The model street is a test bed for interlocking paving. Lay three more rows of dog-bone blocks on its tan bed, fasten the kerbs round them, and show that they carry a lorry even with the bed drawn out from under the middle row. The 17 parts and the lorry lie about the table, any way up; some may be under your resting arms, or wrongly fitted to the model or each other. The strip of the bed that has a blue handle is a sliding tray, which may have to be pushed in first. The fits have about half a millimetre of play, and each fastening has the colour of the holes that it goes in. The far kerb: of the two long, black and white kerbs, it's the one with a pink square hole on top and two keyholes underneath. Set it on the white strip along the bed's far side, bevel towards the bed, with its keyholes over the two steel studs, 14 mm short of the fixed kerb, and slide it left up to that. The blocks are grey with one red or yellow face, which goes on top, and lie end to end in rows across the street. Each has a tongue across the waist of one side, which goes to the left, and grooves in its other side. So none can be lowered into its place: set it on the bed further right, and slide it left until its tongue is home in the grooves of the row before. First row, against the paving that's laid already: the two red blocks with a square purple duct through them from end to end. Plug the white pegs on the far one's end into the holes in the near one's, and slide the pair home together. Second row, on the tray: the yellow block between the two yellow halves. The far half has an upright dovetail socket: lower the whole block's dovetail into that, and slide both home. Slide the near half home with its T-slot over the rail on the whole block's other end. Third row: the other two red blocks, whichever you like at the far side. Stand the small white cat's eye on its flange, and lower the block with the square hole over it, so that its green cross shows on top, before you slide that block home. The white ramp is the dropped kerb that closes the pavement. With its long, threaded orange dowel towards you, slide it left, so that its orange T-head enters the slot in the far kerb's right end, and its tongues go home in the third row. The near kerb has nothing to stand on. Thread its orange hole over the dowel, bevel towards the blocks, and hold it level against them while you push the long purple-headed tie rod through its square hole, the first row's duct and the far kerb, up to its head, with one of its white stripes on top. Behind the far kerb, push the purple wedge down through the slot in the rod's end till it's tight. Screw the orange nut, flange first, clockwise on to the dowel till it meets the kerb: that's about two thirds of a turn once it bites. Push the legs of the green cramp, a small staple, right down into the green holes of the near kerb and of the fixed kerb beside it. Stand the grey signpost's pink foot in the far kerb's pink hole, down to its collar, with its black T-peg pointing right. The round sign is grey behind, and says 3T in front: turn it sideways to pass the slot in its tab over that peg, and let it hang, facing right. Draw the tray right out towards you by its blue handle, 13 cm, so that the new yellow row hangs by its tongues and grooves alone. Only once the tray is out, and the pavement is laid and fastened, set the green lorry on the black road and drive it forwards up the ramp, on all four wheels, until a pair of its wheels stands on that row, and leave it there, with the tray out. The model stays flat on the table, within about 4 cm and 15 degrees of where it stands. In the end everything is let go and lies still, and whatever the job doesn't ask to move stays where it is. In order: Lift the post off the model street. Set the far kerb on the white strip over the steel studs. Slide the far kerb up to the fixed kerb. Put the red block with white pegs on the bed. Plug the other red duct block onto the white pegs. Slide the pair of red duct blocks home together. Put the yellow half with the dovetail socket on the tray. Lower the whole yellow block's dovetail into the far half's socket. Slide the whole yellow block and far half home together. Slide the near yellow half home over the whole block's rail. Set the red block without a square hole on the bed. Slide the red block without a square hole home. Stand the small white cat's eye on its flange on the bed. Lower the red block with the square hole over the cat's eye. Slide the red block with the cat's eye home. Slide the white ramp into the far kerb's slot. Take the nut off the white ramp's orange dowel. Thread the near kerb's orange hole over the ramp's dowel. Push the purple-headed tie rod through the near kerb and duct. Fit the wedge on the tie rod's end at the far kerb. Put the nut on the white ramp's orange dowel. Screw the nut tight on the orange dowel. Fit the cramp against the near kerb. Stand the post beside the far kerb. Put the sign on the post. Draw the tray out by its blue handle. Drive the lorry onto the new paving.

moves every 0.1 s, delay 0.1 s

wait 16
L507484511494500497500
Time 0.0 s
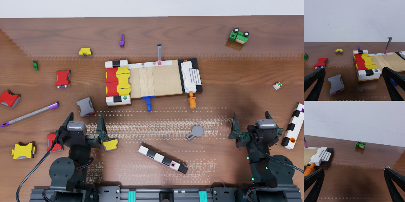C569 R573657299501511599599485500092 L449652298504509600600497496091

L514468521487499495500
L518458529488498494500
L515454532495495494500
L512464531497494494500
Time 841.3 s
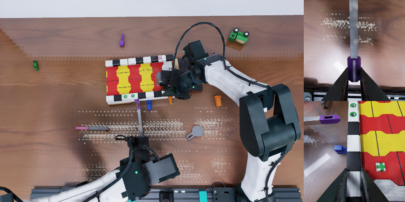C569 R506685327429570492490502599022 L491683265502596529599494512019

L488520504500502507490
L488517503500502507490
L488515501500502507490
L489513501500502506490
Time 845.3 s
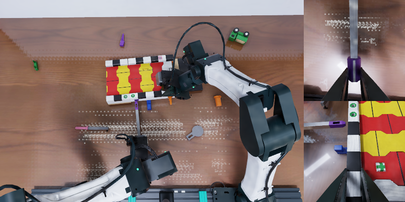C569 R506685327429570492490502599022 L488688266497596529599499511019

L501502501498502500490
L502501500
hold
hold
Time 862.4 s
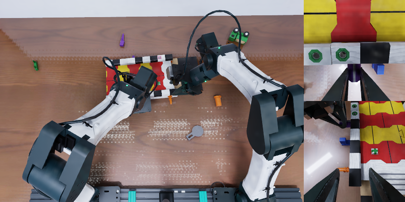C569 R515678328430571489489504599046 L483688317497596526600501509018

R506478503504501500500 L501500502
R506478504504501500500 L501500503
R506478504504501500500 L501500503
R506478504504501500500 L501500503
R506479503504502500500 L501500503
R506479503504502500500 L501500502
R507479502503502500500 L501500502
R507479502503502500500 L501500503
R506479502503502500500 L501500503
R506479502503502500500 L501500503
R506479502503502500500 L501500502
R506479502503502500500 L501500503
R507479502503502500500 L501500503
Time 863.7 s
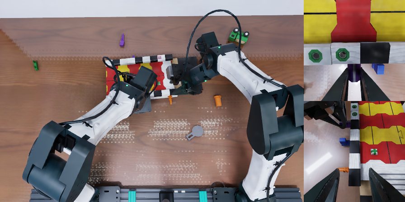C569 R515677328430571490489503599046 L483688317497596526600501509018

R505481503504501500500 L501500502
R504487504503501500500 L501500502
R504493503 L501500503
R504494502 L501500502
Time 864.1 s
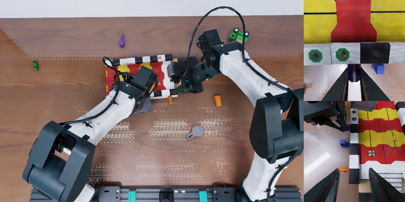C569 R515674328430571491489501599046 L483688317497596526600501509018

R504494502 L501500502
R504494502 L501500503
R504494502 L501500503
R504494502 L501500503
R504494502 L501500503
R503494503 L501500502
R502495502 L501500502
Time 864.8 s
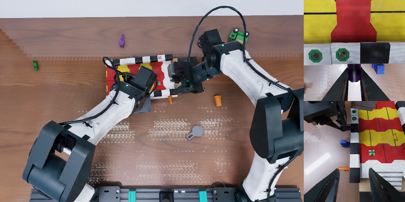C569 R516673328430571492490502599046 L483688317497596526600501509018

R502498501 L501500503
L501500502
L501500502
L501500502500500500523
L501500502500500500523
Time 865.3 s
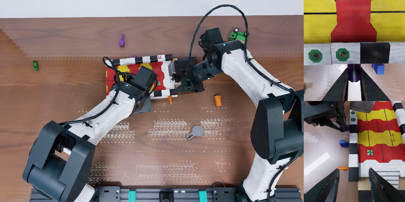C569 R516673329429570492490501599046 L483688317497596527600501509021

L500500501500500499517
L499502493
L500502491497500499500
L500503491496500499500
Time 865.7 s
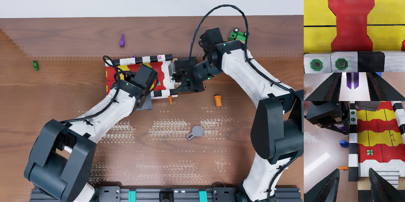C569 R516672329429570493490500599046 L483688320497595530600501509040

L501501482496500499500
L502499473496501500500
L499495464496501500500
L495490456496500500500
L486480457496499499500
L477474462497499498500
